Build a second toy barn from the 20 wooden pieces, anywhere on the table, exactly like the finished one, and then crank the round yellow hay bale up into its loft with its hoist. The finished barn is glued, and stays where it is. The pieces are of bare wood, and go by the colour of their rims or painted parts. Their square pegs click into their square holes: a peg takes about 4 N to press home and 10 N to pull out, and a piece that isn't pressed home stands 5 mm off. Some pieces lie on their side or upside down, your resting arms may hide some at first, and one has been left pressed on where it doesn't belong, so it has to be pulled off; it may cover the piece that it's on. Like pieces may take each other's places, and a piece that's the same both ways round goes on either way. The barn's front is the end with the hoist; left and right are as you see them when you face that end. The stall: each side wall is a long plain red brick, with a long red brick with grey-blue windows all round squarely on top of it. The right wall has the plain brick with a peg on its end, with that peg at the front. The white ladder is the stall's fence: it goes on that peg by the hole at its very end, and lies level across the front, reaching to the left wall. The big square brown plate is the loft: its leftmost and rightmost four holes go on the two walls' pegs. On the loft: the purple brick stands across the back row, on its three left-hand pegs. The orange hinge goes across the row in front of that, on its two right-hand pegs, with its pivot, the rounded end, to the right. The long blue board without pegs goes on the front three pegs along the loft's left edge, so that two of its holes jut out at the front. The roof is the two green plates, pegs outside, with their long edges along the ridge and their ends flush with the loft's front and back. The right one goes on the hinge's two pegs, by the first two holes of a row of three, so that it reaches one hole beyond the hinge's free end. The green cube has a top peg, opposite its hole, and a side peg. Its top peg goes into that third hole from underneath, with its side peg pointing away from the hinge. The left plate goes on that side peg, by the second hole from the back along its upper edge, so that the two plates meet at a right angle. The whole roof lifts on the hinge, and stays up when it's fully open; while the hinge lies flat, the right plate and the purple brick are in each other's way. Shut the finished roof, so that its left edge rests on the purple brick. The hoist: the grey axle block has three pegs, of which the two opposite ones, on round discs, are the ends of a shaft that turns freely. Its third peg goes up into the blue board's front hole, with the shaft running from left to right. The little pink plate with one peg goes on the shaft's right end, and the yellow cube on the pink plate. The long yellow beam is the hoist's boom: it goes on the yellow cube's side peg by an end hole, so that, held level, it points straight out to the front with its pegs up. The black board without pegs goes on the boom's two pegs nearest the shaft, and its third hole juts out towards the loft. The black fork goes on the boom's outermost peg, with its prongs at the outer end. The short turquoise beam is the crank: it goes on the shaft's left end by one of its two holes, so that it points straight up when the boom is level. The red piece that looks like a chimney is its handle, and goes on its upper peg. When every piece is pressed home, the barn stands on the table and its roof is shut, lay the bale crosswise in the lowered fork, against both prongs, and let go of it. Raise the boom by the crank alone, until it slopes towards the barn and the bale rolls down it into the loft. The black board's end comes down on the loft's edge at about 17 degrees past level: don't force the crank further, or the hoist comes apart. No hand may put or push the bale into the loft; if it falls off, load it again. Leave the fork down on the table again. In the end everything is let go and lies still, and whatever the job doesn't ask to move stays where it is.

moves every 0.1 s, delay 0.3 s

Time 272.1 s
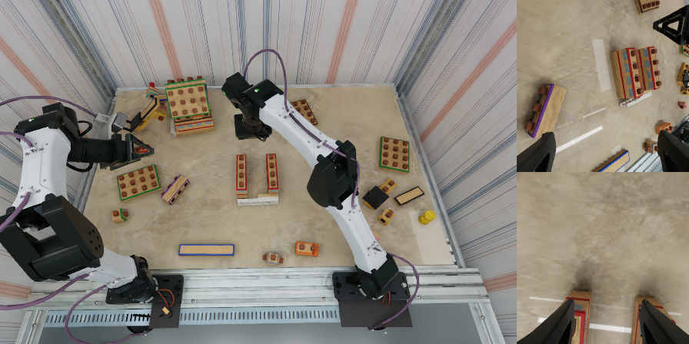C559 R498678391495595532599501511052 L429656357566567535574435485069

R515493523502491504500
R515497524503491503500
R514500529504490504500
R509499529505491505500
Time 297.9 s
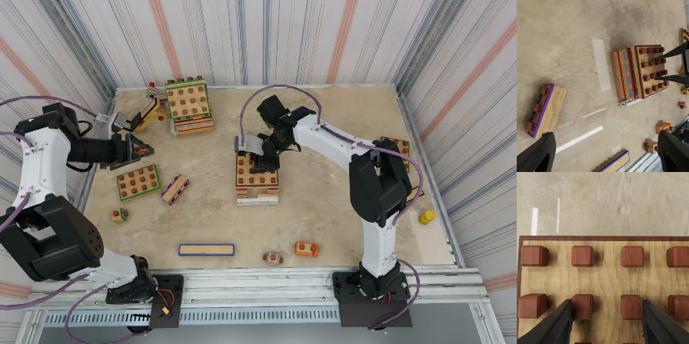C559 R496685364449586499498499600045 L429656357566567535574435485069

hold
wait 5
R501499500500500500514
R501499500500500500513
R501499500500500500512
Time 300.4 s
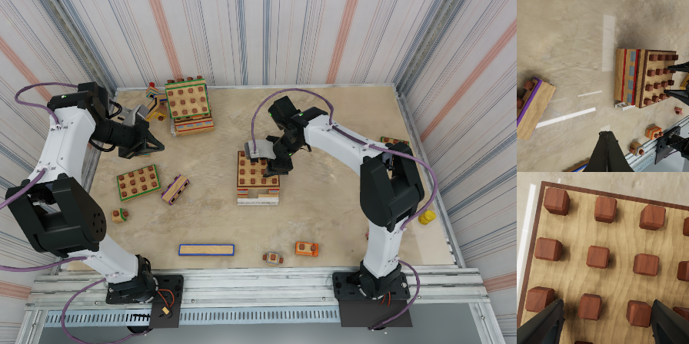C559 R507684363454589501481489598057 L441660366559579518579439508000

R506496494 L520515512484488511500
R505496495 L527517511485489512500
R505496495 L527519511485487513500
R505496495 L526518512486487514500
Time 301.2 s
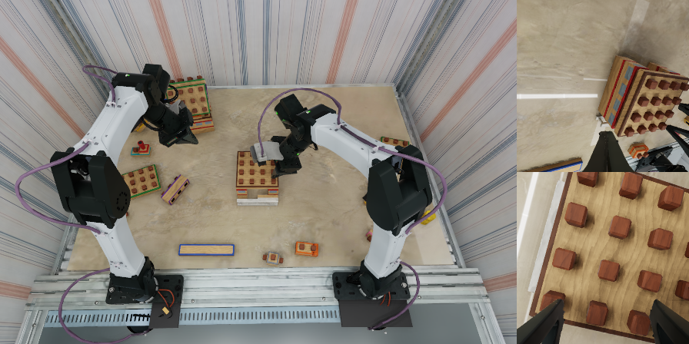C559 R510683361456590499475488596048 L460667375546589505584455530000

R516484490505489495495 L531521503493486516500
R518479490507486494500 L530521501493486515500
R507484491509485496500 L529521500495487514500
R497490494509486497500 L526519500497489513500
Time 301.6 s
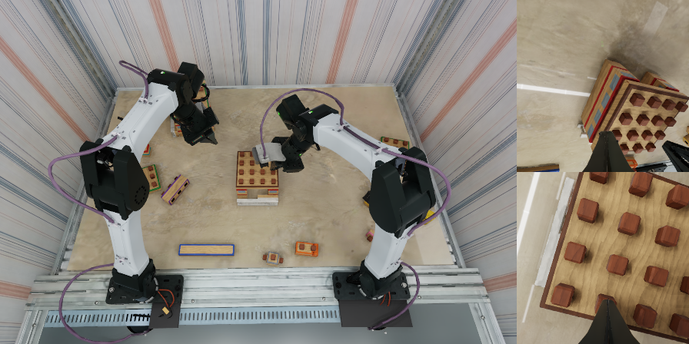C559 R513681359458591498470488595000 L474672377535594502585467541000

R490497495508488498500 L521517499498490512500
R488501494507490498500 L515515500499492510500
R487504497505492499500 L510514499499494508500
R488506501504495500500 L507514499500496507500
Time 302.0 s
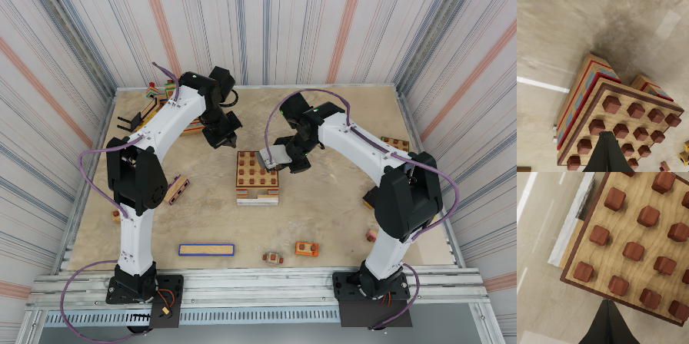C559 R515678357462592500458483589000 L487676376528596501584475548000

R489508504503497500500 L506514499500497506500
R488510505502498500500 L505514500501498505500
R489510505 L503515500501498505500
R489511506 L501516500500499505500
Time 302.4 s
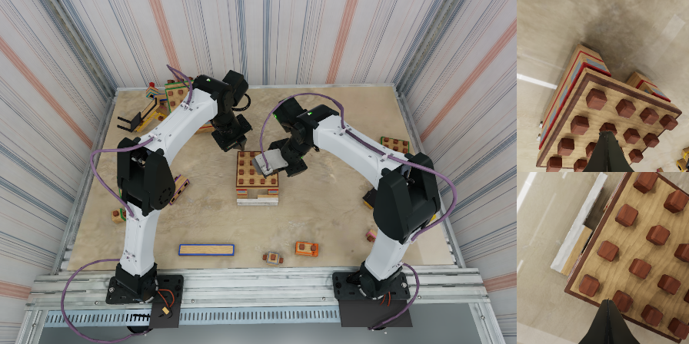C559 R513679355463593500453481586000 L491678374526597501583477550000

R489513507 L500517498500499506500
R488515508 L501516496500499506500
R487515508 L500517495499499506500
R488514507 L499514497500499506500
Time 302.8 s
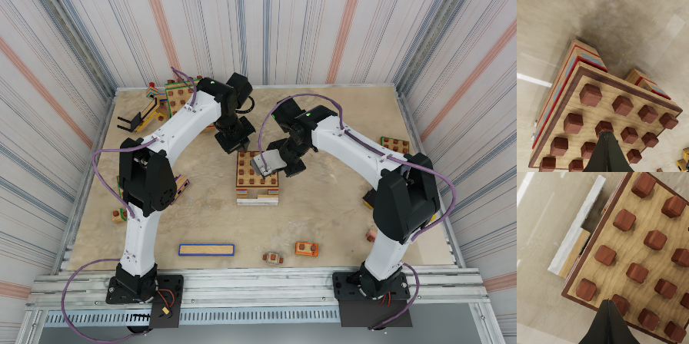C559 R512679355463593501452480586000 L492679374526596501583477550000

R490511507 L497510500501499505500
R491510507 L496510501501498505500
R491509506 L496509501501498505500
R491509506 L496508501501499505500
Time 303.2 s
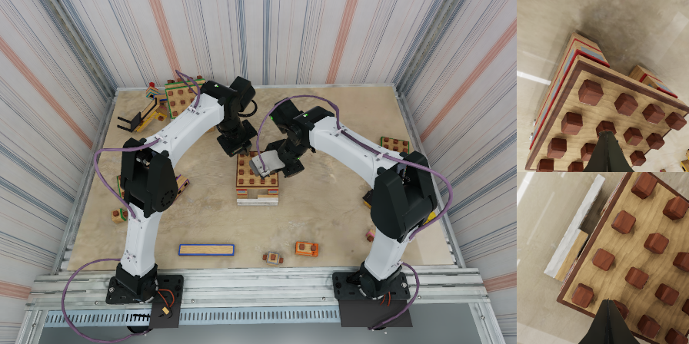C559 R511680355463593500452481585000 L493681372525597499584478550000

R492508505 L496508501501499505500
R495504504 L497507501501499504500
R497500504 L498506500500499503500
R498498503 L499504501
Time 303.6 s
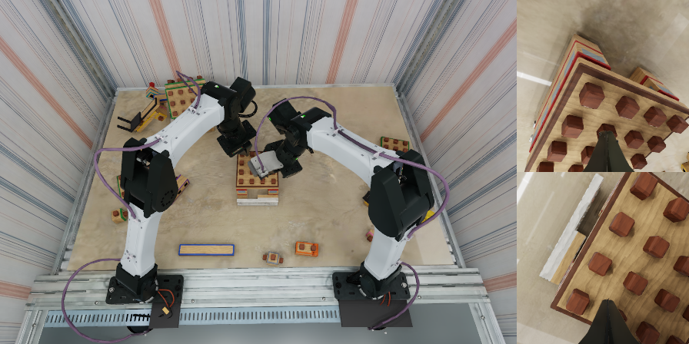C559 R509683356463593500451481585000 L493681372524597500584479550000

R499498502 L499503501
L500502501
L500502500
L500502500
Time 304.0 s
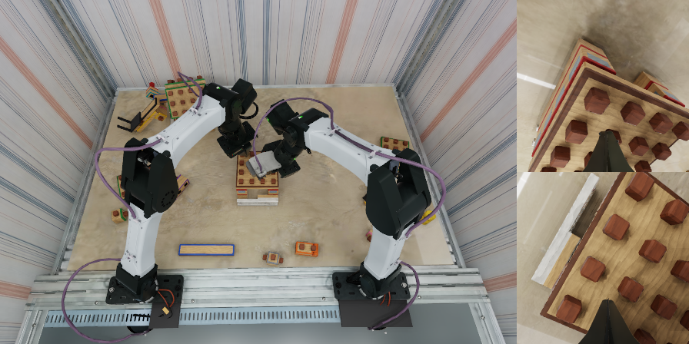C559 R509683357463593501451480585000 L492682372521598501584481551000

hold
hold
hold
hold
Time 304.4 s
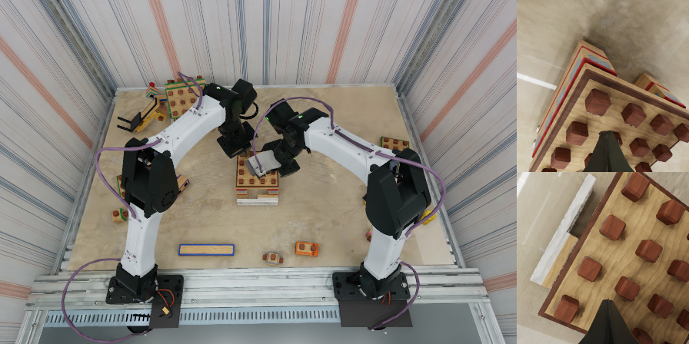C559 R509683357463593501452480585000 L492683372521598501584481551000

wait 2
R501503499499501500500 L502503501501502500500
R500506498499503500500 L504506501
R500507498500503501500 L504509500501503500500
R501510497 L503511499
R502513495 L501512498
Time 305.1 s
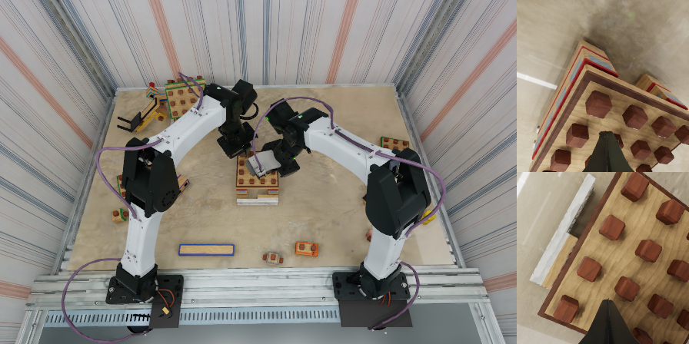C559 R508683357463593501452480586000 L492683373521598501584481551000

R503512494499500499500 L500511497
R502511495 L500511497499502501500
R502509495 L500507498
R503509494 L500504498
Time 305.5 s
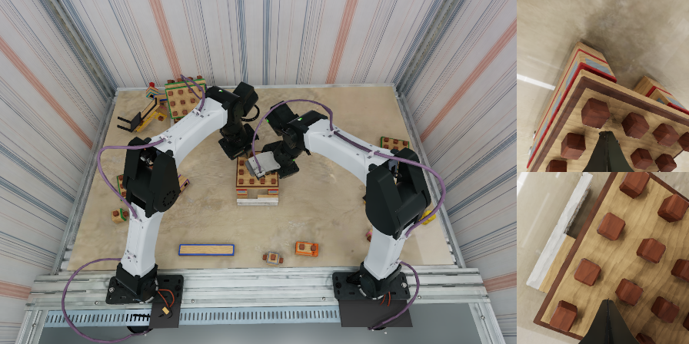C559 R508685357462593502454480586000 L493686373521598501584481550000

R503508494 L500504498
R504507494 L500504498
R504507495 L500504498
R504507494 L500504498
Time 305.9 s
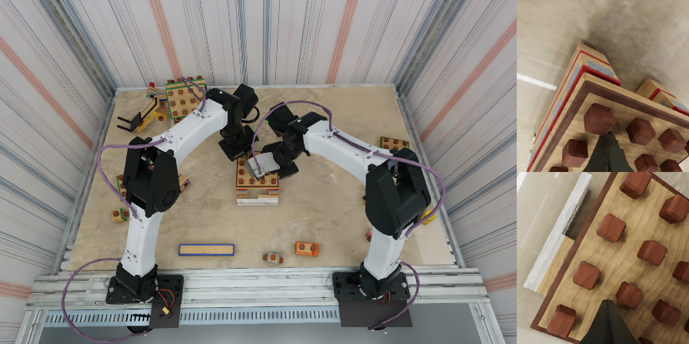C559 R508685357462592502454479586000 L493687372521598500584482550000

R504506495 L500504498
R505506496 L500504498
R505505496 L500504498
R505505496 L500504498
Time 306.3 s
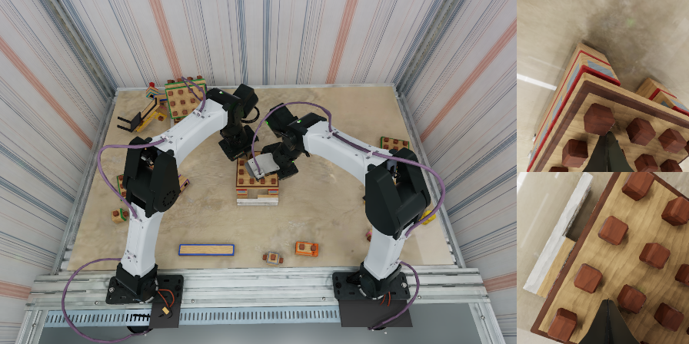C559 R508686357462592502454479586000 L493687372521598500585482550000

R505505496 L500504498
R505505496 L500504498
R505510496497500496500 L499510499498500502500
R506516496497501495500 L498517499497500503500
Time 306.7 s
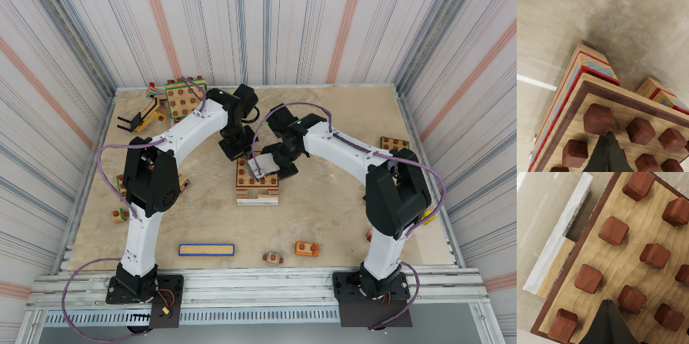C559 R508686357461592502454478586000 L493687372521598500585482549000

R511526494495501492500 L496527499496500505500
R515536490493501489500 L495537498495500507500
R520545487491501485500 L493547497493500509500
R525554483489501482500 L490557495492500510500
R532566478486501478500 L487570493490500513500
R500500500500500500500 L500500500500500500500
R500500500 L500500500
R502500499 L500500500
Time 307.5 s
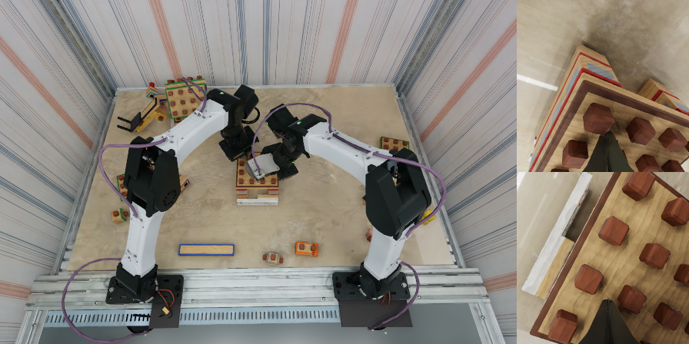C559 R508686357461592503454478586000 L493688372520598500585482549000

R503501498 L499499500
R503501498
R503501498 L499498500
R503501498 L498497500
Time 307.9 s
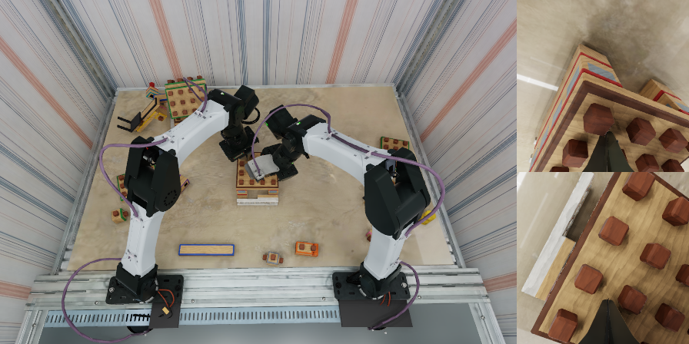C559 R508687357462592502454479586000 L493688372520598500586483549000

R503501498 L498496499
R503501498 L498495499
R503501498 L498494499
R503501498 L498493499
R503501498 L498493499
R507488496496502499500 L498493500
R511476495494505499500 L498493500
R518472501491512502540 L498493500
R524470507489518505540 L499493500
R530472509487521508540 L498493500
R531473504485522509531 L498493500
R526469502486521512523 L498493500
R524466501486521513508 L499493500
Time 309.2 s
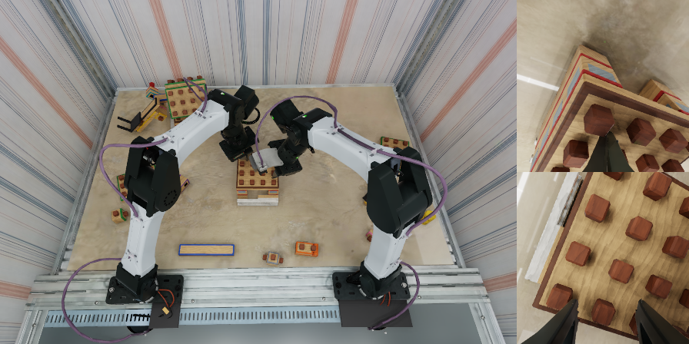C559 R515685361462593501468486594046 L493688372520598500586482548000

R523463500487521514500 L499481496500502501500
R523463500487521514500 L500468493500505501500
R517463498490518513500 L504468492501509501540
R512465497492514512500 L508476490503512500540
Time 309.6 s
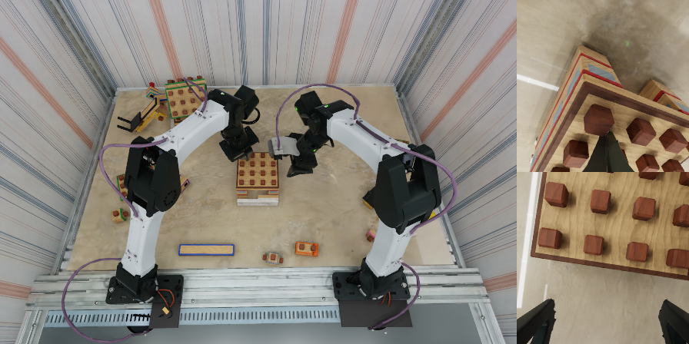C559 R524683364457590499489496599069 L493688372520598499586483548000

R508466496494512512500 L510488486502514501540
R508467496494511511500 L511491486502515501521
R514465498493514512500 L514488485504518501513
R519463498491517513500 L518486483506521500500
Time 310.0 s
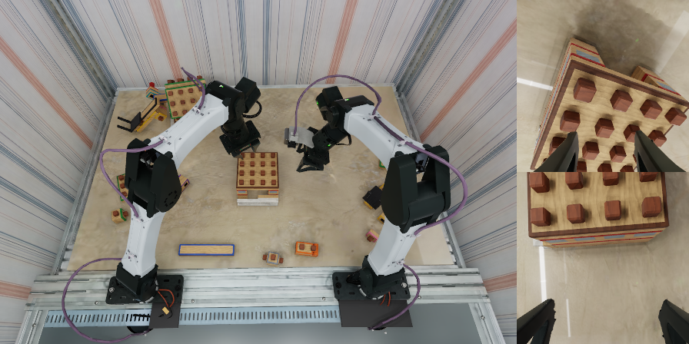C559 R532680366451587498510507599069 L495681371521598500590481540046

R523461499491520515500 L521483481507524499500
R523458499491521516500 L522480480508526499500
R521458497491521517500 L521478480508526498500
R520458496490521517500 L520476481509526498500
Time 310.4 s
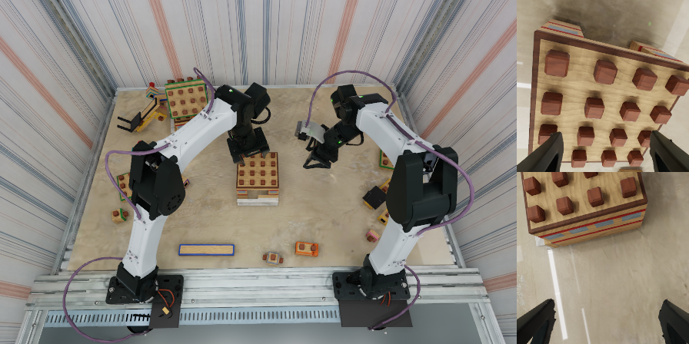C559 R538678367446584500524516596069 L500681366520598498595481524059

R520459495490520517500 L519474480509526498500
R520459494490520517500 L519472480510527497500
R520457494491520518500 L518471479510527497500
R520455494492521518500 L518471479510527496500
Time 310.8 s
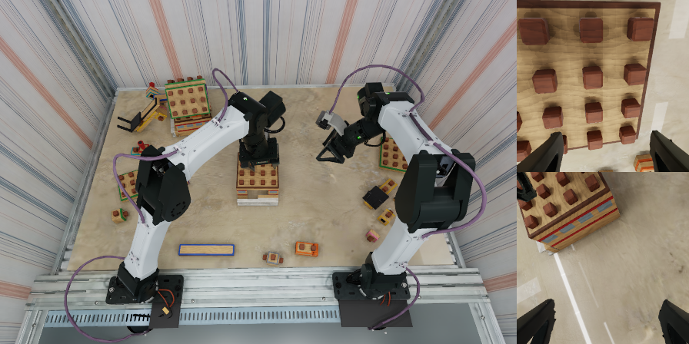C559 R548673369438579505543528586069 L507681359519598496598481497059

R519454494493521519500 L519471479511526495500
R519454494493521519500 L520471480511526495500
R520457493494519518500 L520474480511526494500
R522459493496518517500 L520477480511526494500
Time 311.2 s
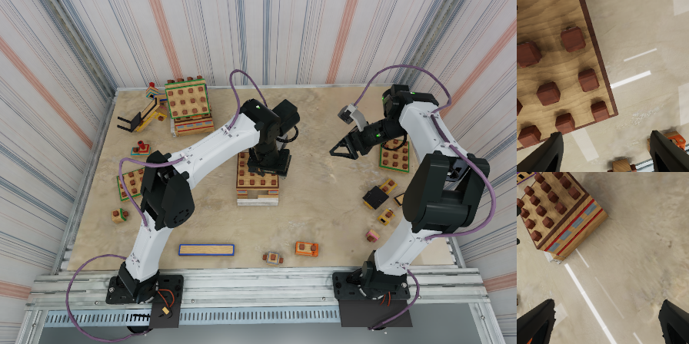C559 R558669369432572512557542570069 L514679351519598496593481470059

R512463494498512513500 L520481480511526494500
R502466494501507510500 L520485480511526494500
R493469494503502508500 L520492479511526494500
R491471494504501507500 L521496479511526493500
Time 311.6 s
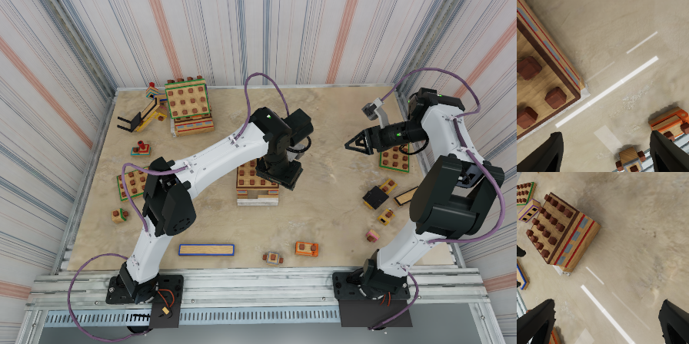C559 R569664369428565523566555551069 L520676342520598496580482443059

R492472494504500506500 L521498479511526493500
R493473494504500506500 L522497480511527492500
R494477496503500505500 L522496480511527491500
R496484497503500503500 L521496479511526491500
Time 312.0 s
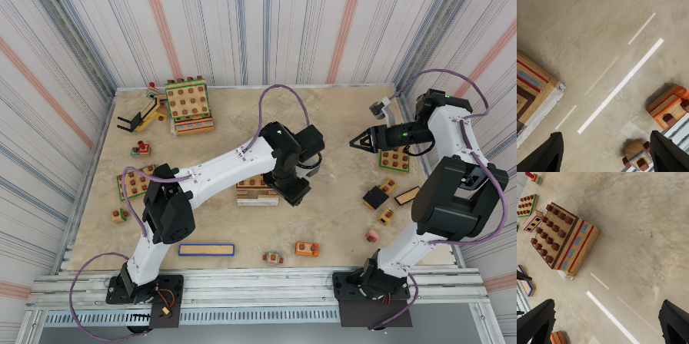C559 R569662369427563524566557549069 L525680333519598495561485423059

R497494499 L520496478511526490500
L520496477511526490500
L519497477510526490500
R501502501 L519496478510526490500
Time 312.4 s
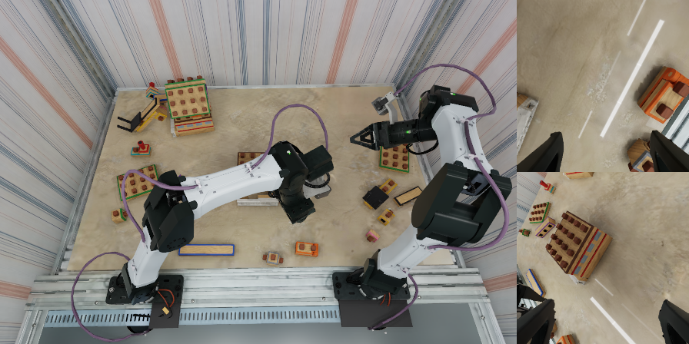C559 R567656368424560526563558551069 L528684325519598495541488410059

R501502501 L516492487508519490500
R501502501 L515491488508517490500
R501502500 L514490490507515491500
R501502500 L512490488507514491500
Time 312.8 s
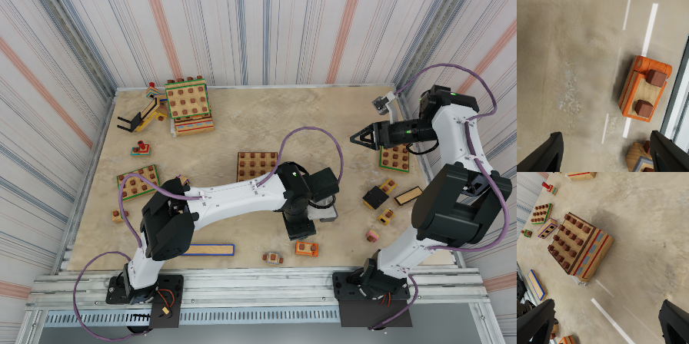C559 R567655368424559526563558551069 L531690315520598495513492401059

R501502500 L512489490506512492500
R500502500 L510489491505509492500
R500502500 L509487494504507492500
R501502500 L508488495504505493500
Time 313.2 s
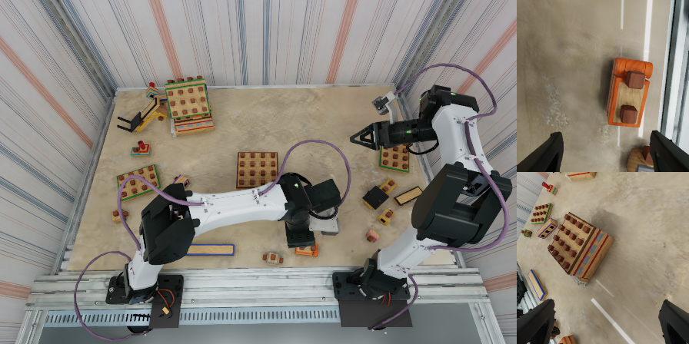C559 R567655368424559526563558551069 L532692310521598495499495400059

R501502500 L508487494503505493500
R501502500 L508488494503505494500
R500502500 L507488493503505494500
R500502500 L507487495503504494500
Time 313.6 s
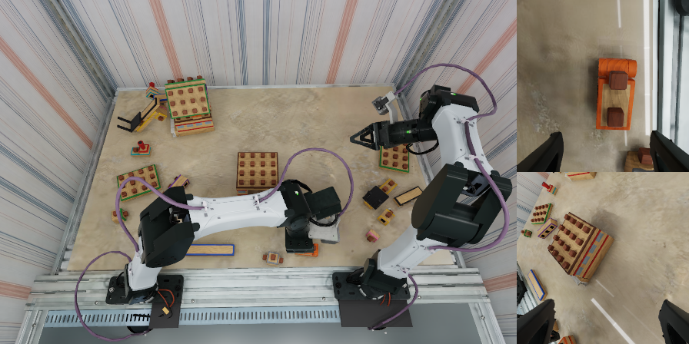C559 R567655368424559526563558551069 L532693308521598495493497400059

R501502500 L507487497502502494500
R501502500 L507485500502501493500
R501502500 L507485501502501493500
L507484501502501493500
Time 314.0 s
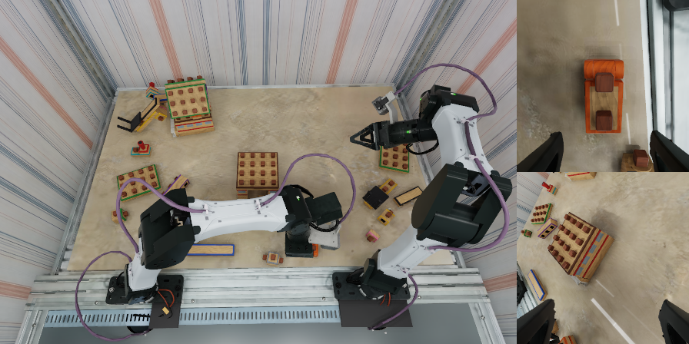C559 R567655368424559526563558551069 L532694306520598495489497401059

R500502500 L508484502502500493500
R500502500 L507486502502500494500
R501502500 L505491501501500496500
L502498500
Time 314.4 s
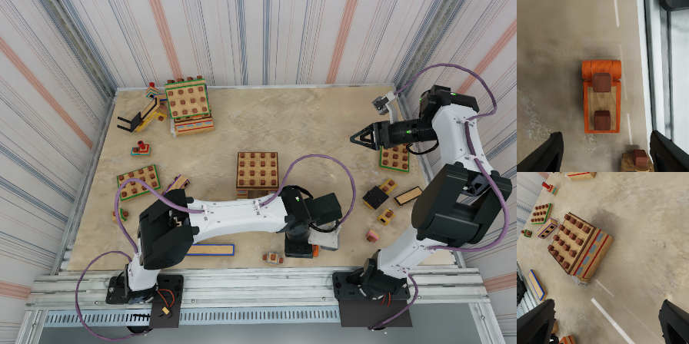C559 R567655368424559526563558551069 L532692306523597495488498401059

L501502500
L500502500
L500502500
L500502500
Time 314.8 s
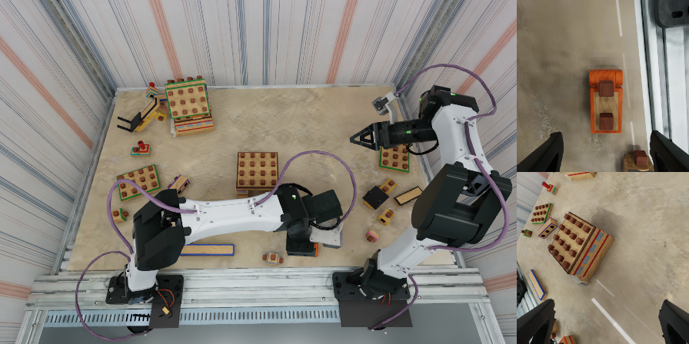C559 R567656368424559526563559551069 L534690306527596496488500401059

L500502500
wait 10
L503509500
L506517501501500499500
L506524500
L505531499500501501500
L504532499
L505529499
L503524499
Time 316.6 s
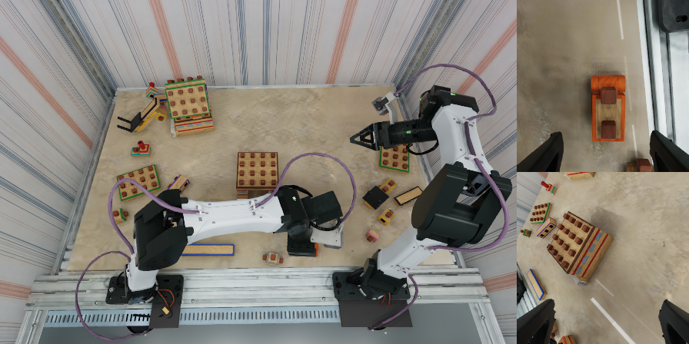C559 R567656368424560526563558551069 L535693306528596497488500401059

L502517499
L502516498
L501516498
L500519498
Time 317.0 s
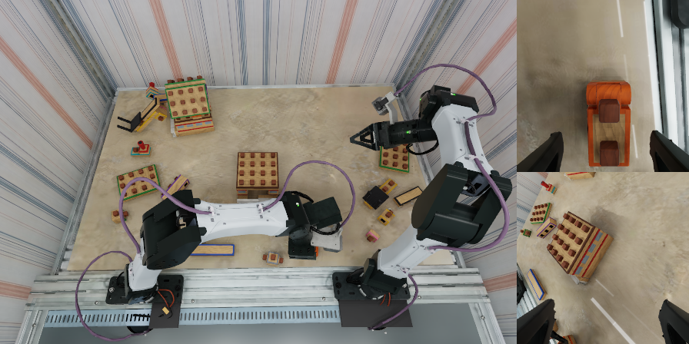C559 R567656368424560526563558551069 L536699306527596497487500401059

L499517498
L499517498499500503500
L499517498499500503500
L499516498
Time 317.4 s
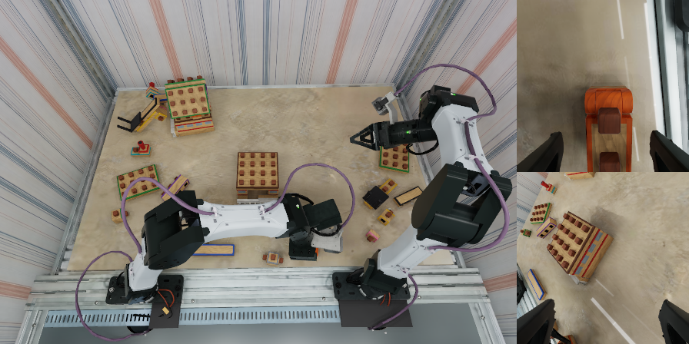C559 R567656368424560526563558551069 L536701306528596497487500401059

L499512498
L500509498
L500508498
L499508498
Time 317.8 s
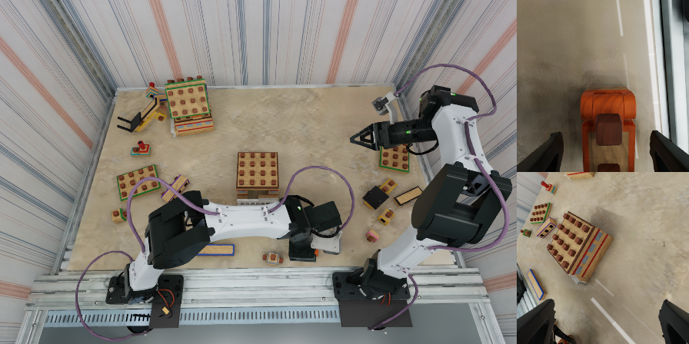C559 R567656368424560526563558551069 L536704306526596496487500401059

L499508499
L498507499
L498506499500499501460
L498504499500499501460
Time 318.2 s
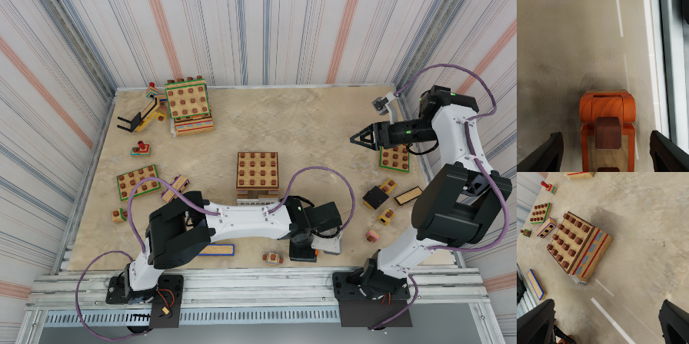C559 R567656368424560526563558551069 L537704306527596496487500401059

L499502500500499501460
L499501500500500501470
L499501500500500500470
L499501500500500500470
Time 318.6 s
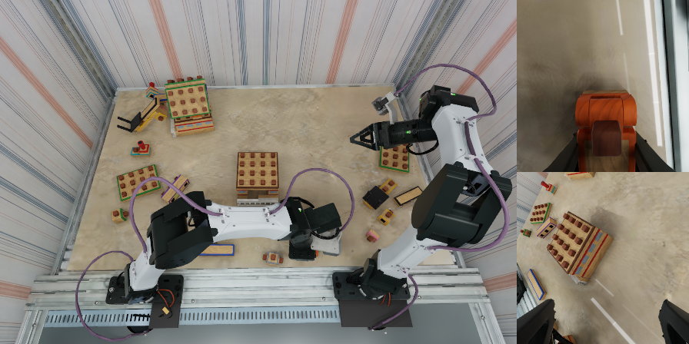C559 R567656368424560526563558551069 L536705306526597496487500401031

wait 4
L494488502499500503490
L489475504498501506490
L489462522498501506490
L493450539498500504490
L490447555
L482450559498499503490
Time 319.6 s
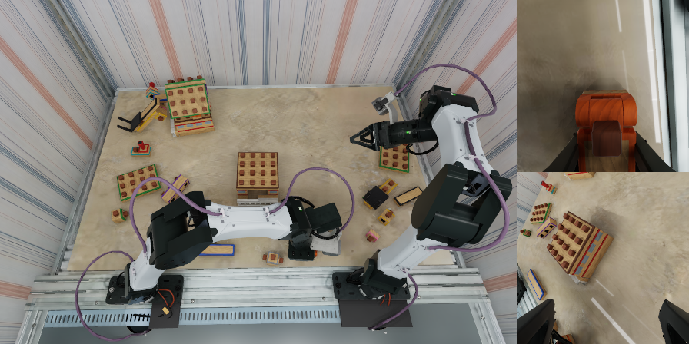C559 R567656368424560526563558551069 L535704306523597495486499401031

L473454552496500504490
L470455546495502504490
L471463538495503503490
L471471533495503501490
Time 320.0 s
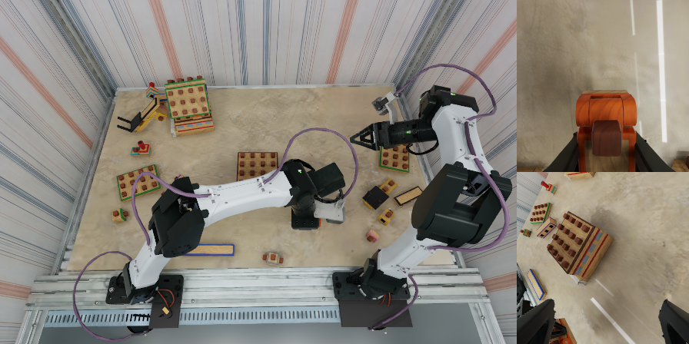C559 R567656368424560526563558551069 L536687327525597500492502400031

L471479529495503501490
L479485517494503500490
L481488520495503498490
L479491522496502497490
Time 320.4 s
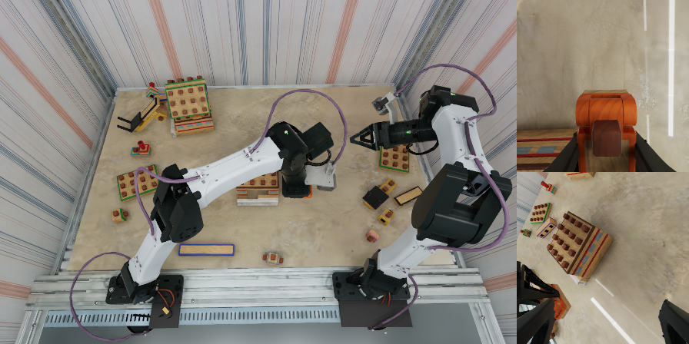C559 R567656368424560526563558551069 L529678342523597501493503400031

L476491530496502497490
L481491524497501497490
L480493524497501497490
L479493521497502496490
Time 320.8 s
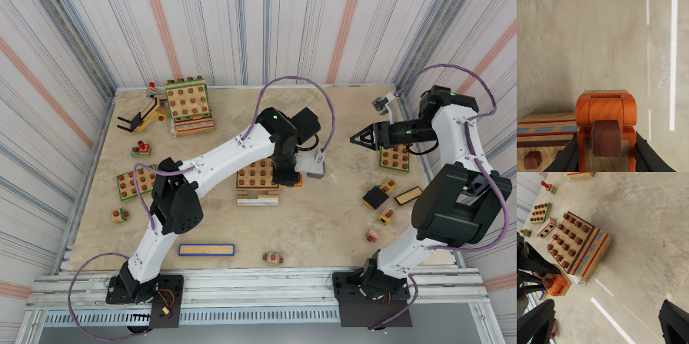C559 R567656368424560526563558551069 L524678349523597500494502400031

L478493522496501496490
L479493520496501496490
L482493517497501496490
L487491511497501496490
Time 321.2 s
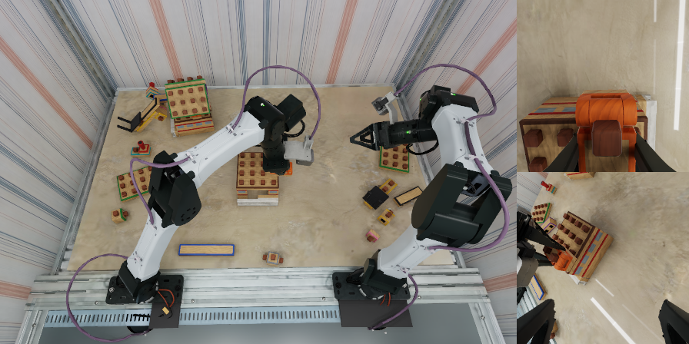C559 R567656368424560526563558551069 L517679360523597501496502400031

L490490509497501496490
L491490508497501496490
L492493507498501495490
L494494504498501495490
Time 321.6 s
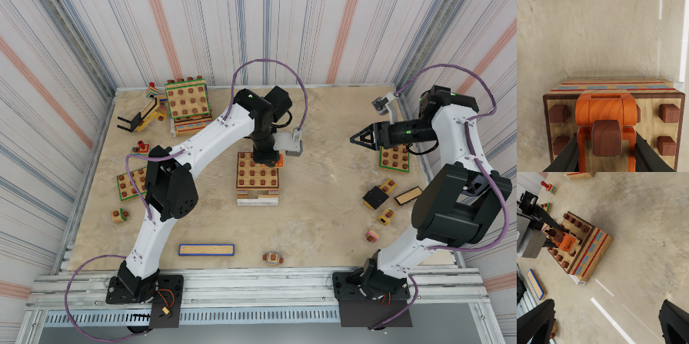C559 R567656368424560526563558551069 L512680366523597502498502400031

L496495503498501495490
L498496500498501495490
L499496499498501495490
L498497498497501495490
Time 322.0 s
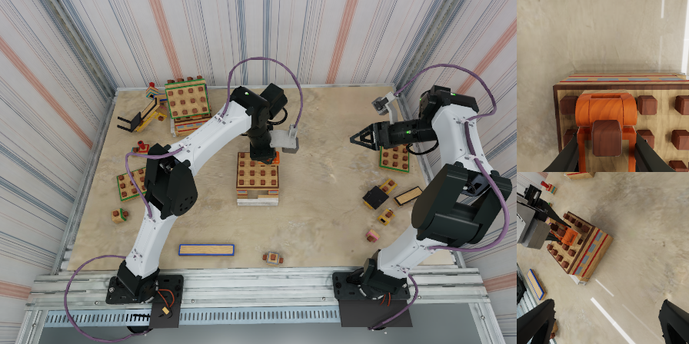C559 R567656368424560526563558551069 L509681368523597501499501400031

L498494498498501496490
L496493498498501497490
L496493498498501497490
L496493498498501497490
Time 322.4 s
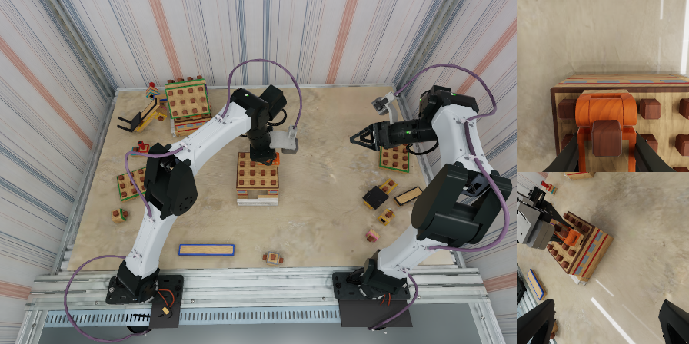C559 R567656368424560526563558551069 L510683368524597501499501400031

L496493498498501497490
L496493498498501497490
L496493498
L496493498
L497493499
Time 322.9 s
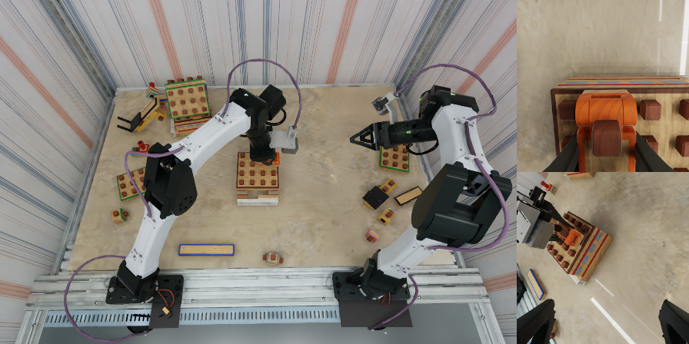C559 R567656368424560526563558551069 L510683368525597500499500400031

L498493499
L499493499
L499494498
L500494498
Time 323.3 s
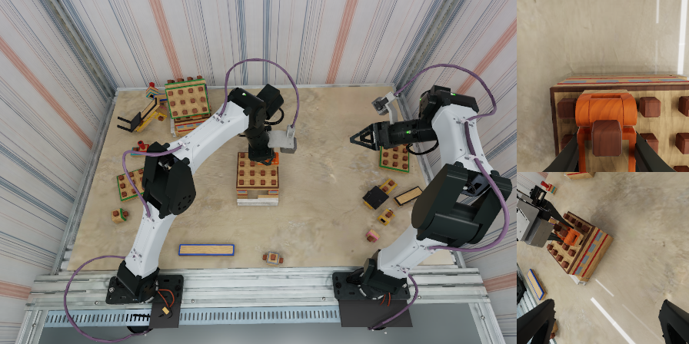C559 R567656368424560526563558551069 L509683368526596499498499400031

L500494498
L501494499
L501496499
L501497499
L501498500
